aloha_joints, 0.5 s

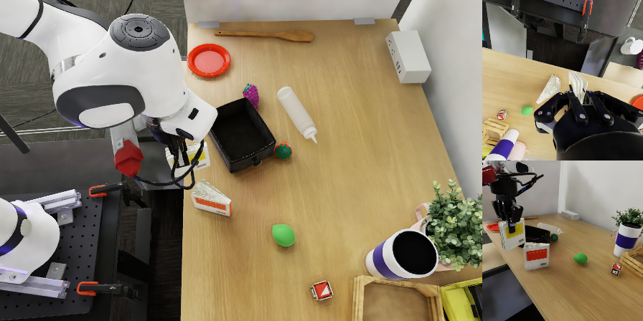R joints 10 -13 8 -155 4 142 2, 379 127 149, 0 0 -100, -22 98 0, 23. Camera 474 -201 777, 5 44 -90, 100 -8 2
[0.183, -0.232, 0.147, -2.705, 0.065, 2.479, 0.027, 0.27]

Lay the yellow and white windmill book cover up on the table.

[0.154, -0.292, -0.090, -2.636, 0.264, 2.340, -0.280, 0.00]
